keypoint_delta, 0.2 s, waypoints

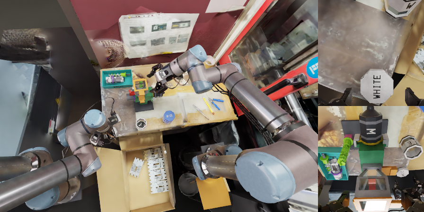R 17 722 382, -67 74 -12, 16 -1 -99, 88. L -207 929 163, 0 100 0, 50 0 -86, 88. Camera 982, 9 94 34, 100 -10 0

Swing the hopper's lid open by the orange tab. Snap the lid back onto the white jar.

R484453452575536501523537576 L500500500500501500500501500
